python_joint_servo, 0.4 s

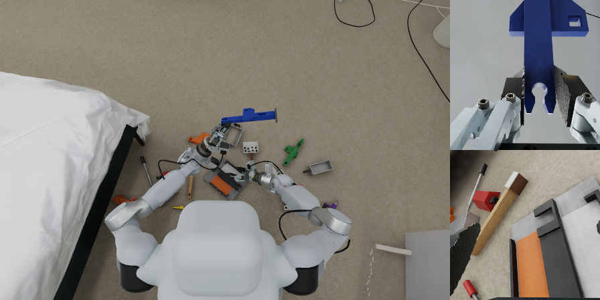R joints -35 54 -36 61 72 -5 -37, 433 -40 95, 33 85 -42, 51 -53 -68, 101. L joints 34 -63 23 -83 80 21 -57, 496 -28 571, 38 -57 73, 85 -10 -52, 26. Camera 43 -14 1495, 34 0 -94, 1 -100 0
right.servo_j([-0.617, 0.936, -0.636, 1.067, 1.251, -0.081, -0.642])
right.gripper.move(0.101)
left.servo_j([0.590, -1.100, 0.402, -1.456, 1.390, 0.364, -0.997])
left.gripper.move(0.026)

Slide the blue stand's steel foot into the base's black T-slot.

left.servo_j([0.502, -1.065, 0.467, -1.430, 1.567, 0.358, -1.068])
left.gripper.move(0.013)
